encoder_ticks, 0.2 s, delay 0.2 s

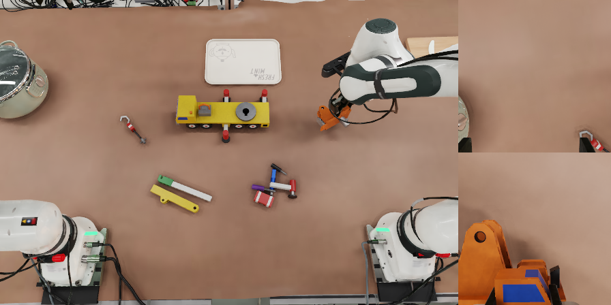R joints 13 2 7 -142 -1 137 -8, 406 -372 108, -12 -5 -99, 49 -87 -2, 43. L joints 1 10 -5 -91 3 102 7, 621 510 371, 1 3 -100, -20 -98 -3, 89. Camera -86 10 1033, 35 1 -94, -1 -100 -1
2198,2075,2131,428,2036,3612,1955,43,2061,2164,1994,1011,2085,3208,2133,89

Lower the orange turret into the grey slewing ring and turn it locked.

2197,2064,2131,433,2043,3593,1941,3,2061,2164,1994,1011,2085,3208,2133,89
